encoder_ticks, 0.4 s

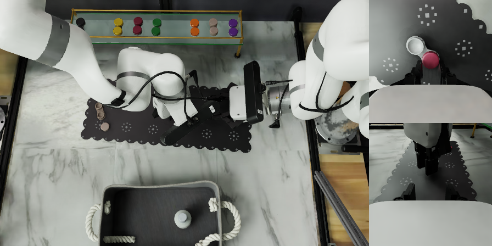R joints -12 7 -6 168 71 180, 40 -153 53, 1 94 -34, 100 -1 0, 45. L joints 3 32 -77 3 44 56, 33 -36 32, 0 0 -100, 57 -82 0, 27. Camera -340 -81 978, 34 1 -94, 1 -100 -1
1908,2125,1979,3956,2853,4093,45,2080,2412,1173,2080,2549,2681,27

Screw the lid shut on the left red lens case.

1908,2125,1979,3956,2853,4093,46,2080,2447,1136,2082,2557,2516,21
